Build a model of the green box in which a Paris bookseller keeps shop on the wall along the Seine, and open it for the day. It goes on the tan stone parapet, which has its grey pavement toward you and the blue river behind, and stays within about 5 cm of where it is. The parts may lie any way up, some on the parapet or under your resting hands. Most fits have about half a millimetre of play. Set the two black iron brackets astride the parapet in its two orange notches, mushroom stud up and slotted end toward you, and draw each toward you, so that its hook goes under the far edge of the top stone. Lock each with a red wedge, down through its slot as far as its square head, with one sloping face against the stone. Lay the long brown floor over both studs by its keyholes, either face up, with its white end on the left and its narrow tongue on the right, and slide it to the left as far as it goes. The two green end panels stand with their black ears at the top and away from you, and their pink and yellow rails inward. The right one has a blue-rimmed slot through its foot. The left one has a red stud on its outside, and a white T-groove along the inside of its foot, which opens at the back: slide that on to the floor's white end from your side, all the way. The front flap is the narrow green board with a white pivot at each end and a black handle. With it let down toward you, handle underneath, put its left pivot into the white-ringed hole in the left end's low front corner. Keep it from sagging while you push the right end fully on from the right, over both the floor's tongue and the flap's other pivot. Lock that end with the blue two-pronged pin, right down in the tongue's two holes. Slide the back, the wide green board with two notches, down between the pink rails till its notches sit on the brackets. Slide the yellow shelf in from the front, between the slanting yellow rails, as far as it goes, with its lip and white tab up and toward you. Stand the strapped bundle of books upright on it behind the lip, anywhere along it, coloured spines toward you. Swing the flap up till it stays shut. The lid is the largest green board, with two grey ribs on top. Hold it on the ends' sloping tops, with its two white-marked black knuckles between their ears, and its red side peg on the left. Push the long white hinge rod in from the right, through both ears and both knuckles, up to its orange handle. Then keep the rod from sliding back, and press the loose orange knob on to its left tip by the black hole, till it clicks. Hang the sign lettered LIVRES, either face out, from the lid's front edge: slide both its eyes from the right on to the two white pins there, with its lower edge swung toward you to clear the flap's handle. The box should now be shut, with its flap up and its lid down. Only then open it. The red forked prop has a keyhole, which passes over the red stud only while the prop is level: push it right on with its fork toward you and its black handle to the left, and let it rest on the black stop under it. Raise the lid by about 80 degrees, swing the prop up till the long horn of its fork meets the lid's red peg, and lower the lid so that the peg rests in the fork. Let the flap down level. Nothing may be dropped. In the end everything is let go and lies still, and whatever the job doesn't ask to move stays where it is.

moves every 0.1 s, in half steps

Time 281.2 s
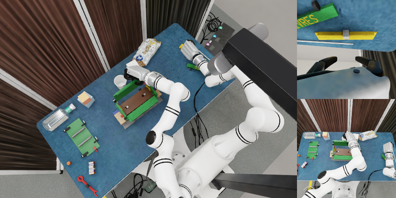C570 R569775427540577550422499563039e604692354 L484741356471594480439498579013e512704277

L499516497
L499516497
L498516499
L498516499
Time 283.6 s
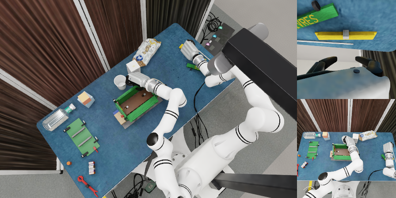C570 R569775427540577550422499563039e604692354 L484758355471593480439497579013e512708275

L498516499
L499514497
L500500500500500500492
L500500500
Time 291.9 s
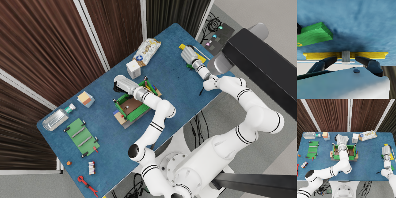C570 R572796432540576551422499563039e602717342 L470750343466592480442496581035e494713265

R500500500
hold
R498498499
hold
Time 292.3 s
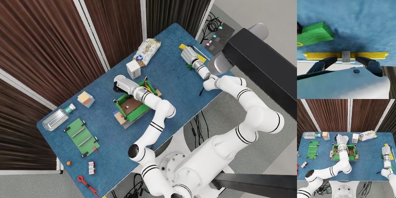C570 R573796432540577550422499563039e602717343 L470750343466592480442496581035e494713265

hold
hold
R499496502500500500486
R502492501500500500486
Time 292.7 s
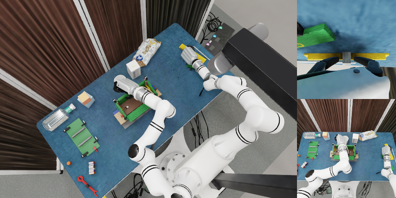C570 R573797431540577550422500563027e602716343 L470750343466592480442496581035e494713265

R501492503501500498489
R500494504
R496498503502500501483
R499498502502500501485
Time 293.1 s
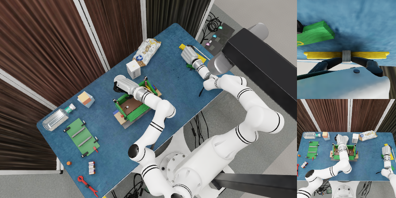C570 R573796432541576550422500563017e602716343 L470750343466592480442496581035e494713265

R499498502500500500489
R501498503500500500489
R500498500500500500489
hold
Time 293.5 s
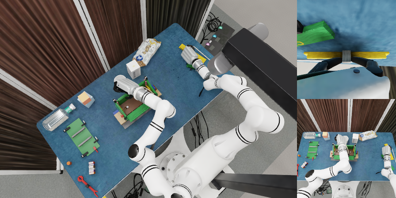C570 R573796431541577550422500563017e602715344 L470750343466592480442496581035e494713265

hold
hold
hold
R499492502 L493492488499502502507
R499486502 L484482477498504504507
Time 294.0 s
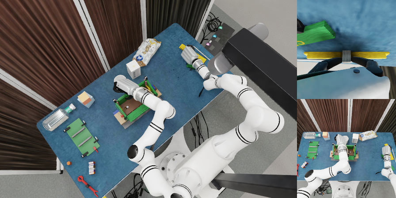C570 R573795431541576550422501563017e603714345 L469749341465591480443496582037e492714263

R500470500 L472474460498504504510
R499460497499498502490 L465470448497504505508
R497462496 L466474450497502505506
R495462487496492500490 L465488448497502505509
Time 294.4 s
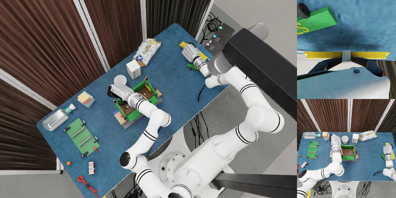C570 R573788431540577550421501562017e605705349 L462744332460589479446496584043e485715257

R494462475493488501490 L463500442497504505509
R494454475493486501490 L458504435497504507506
R497476483496492500490 L474500461
R492478479494488499490 L475506464500504504509
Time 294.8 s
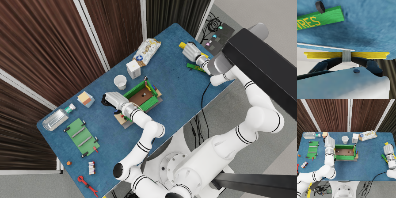C570 R572782426535580549417503555017e608694353 L456745322456588479449495586049e479717246

R491474463489482499490 L470512452499506506509
R490464460488478501490 L457516437497504507506
R493478472493486501490 L474508461497504505500
R492480470494486499490 L474510461499504506509e494514444
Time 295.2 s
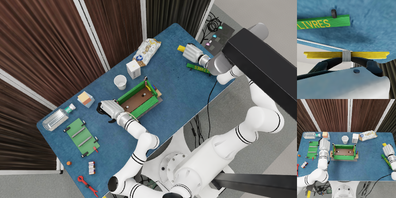C570 R570776420529583548411506545017e612684355 L450747312452585479452495588054e474719233

R485474457491480500490 L470514452498506508509e494514424
R482466454491478500490 L461520437496504509506
R491480469494486499490 L475510459497504505500
R488482465494486499490 L477512460497504505511
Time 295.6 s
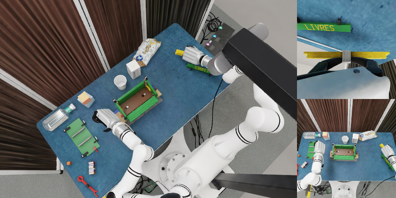C570 R567771412523586546406508533017e614676355 L444751303447582479455494589060e473720219

R480476453493480501490 L472514451498508508511
R473468445493476501490 L464522436496506509507
R483480465496486500490 L476512457497504507500e509496435
R482480465496486500490 L480512459497506507511e515494436
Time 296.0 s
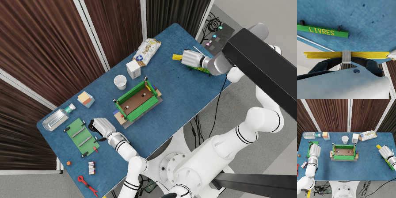C570 R562766403517588545402508520017e615669354 L438754293442579479459494591067e474718204

R475478450493482501490 L479518452498508508511
R468472442495478502490 L469526434495508511507
R480482464497486501490 L480516457496506509500
R478482463497486501490 L484518455496506509500
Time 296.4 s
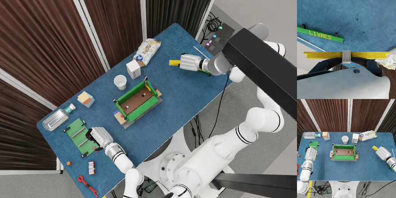C570 R557762395511589544401508509017e615665353 L434758283437575479463495593072e477716192

R470478452496484500490 L485524448497510512500
R461476442495480502490 L476534429491508514500
R476486462497488501490 L486522456493506510500
R476486462497488501490 L495522460494508513500
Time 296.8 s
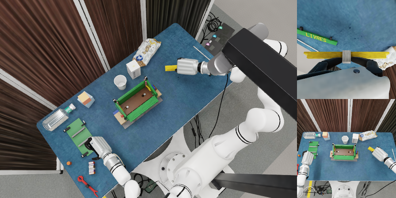C570 R551758386505590543400507497017e614660352 L431763273431570481468495595072e485713180

R468480451497484501490 L500530453495512515500
R460476441497480501490 L500544436490512517500
R475486464497488501490 L499528460492510512500
R473488463499490502490 L503524466491510514500
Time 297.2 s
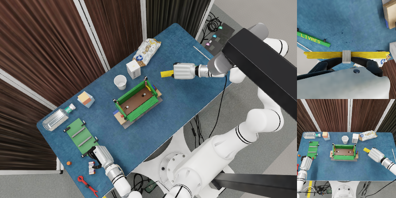C570 R545754376500591542401506486017e612657351 L431769263423562485477496597072e497714172

R467484453499486502490 L510526465494512517500
R456480439496482503490 L516540452488512521500
R473486465497490501490 L509522471490510515500
R472490462499490502490 L506512483496506509500
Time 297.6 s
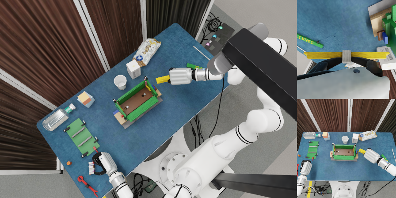C570 R538751367495591541403505477017e610654350 L433775256417554487484499599072e498712170

R463490451499486502490 L504508487498504508500
R452488437499482502490 L509514486497506507500
R472492462500488500490 L505506494497504505500
R472500460497490501490
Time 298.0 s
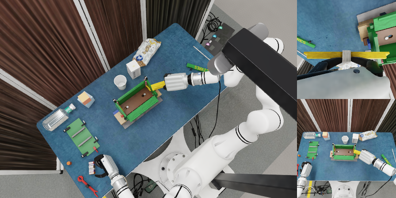C570 R531749359491591540405504469017e607654350 L435777254415551488486500599072e497711170

R463506451499486502490 L498498504
R452506437499482502490 L498498504
R472504462499490502490
R472506462499490502490e488516506 L501498503
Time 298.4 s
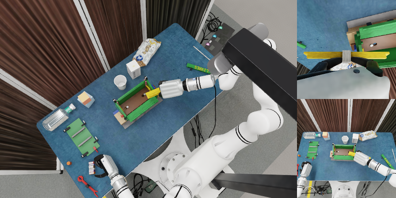C570 R524750349486591539408503460017e602656350 L434777254414550488486501599072e497711170

R463512453499488502490
R455516441499486502490
R471510464499490502490
R471508464499490502490
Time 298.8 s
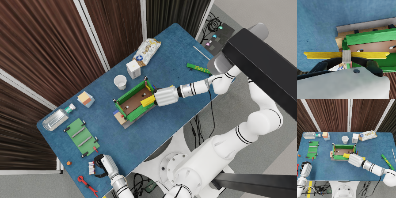C570 R517753340482591538412502452017e596661351 L434777254414550488486500599072e497711170

R462512455501488503490
R454514438501484503490
R471510464499490502490
R473510469499492502490
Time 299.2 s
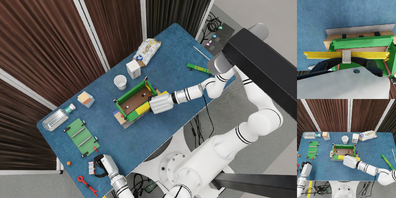C570 R510755332477590536416501446017e591664351 L434777254414550488486500599072e497711170

R468512469502490501490
R467512462502490501490
R474510472501492503490
R486506482
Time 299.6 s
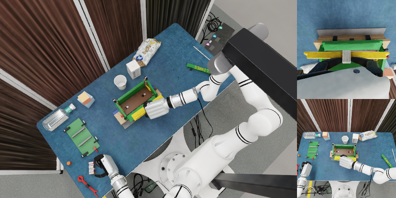C570 R504757326474590536420500440017e585668350 L434777254414550488486500599072e497711170

R486508491500496500490
R485510495
R486512493500496500490
R487510494
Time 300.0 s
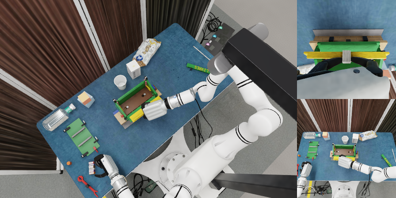C570 R502759324473590535421501439017e583670349 L434777254414550488486500599072e497711170

R488508497
R491508500
R493510505
R496508505
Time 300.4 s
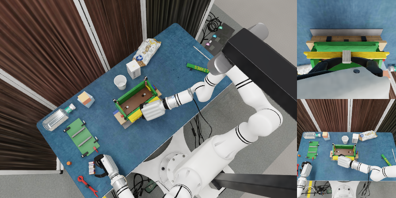C570 R500761325473590535421500438017e582671349 L434777254414550488486500599072e497711170

R499504502
hold
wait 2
R501500503500502500490
R498496504500506500490
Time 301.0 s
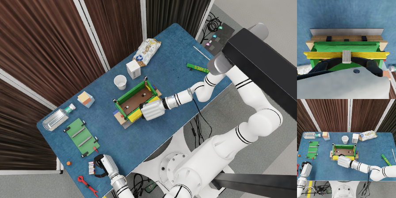C570 R500761325474590536421501439017e582672349 L434777254414550488486500599072e497711170

R496494505501508498490
R494492504500506500490
R493496505
R492500507
